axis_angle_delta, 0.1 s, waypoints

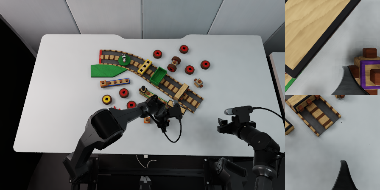R 198 -313 171, 56 10 -82, 16 -99 -1, 53. L 229 -60 27, 3 -21 -98, -99 -17 1, 42. Camera -5 37 954, 37 1 -93, 2 -100 0

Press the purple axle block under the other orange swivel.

right position: 0.0 -0.1 0.1; rotation: 0.01 0.70 0.71 0.4
left position: 0.6 0.5 0.9; rotation: -0.20 -0.05 -0.98 12.3; gripper: 2.7
